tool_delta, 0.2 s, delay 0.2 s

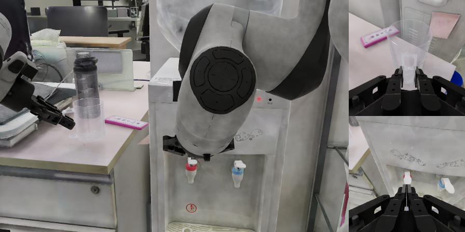R 39 303 613, -3 64 77, 100 0 4, 1. L -270 324 828, 70 64 32, 43 -1 -90, 17. Camera 399, 0 35 94, 100 0 0

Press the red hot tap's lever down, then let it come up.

R500500500500500500499 L481486510501499501483
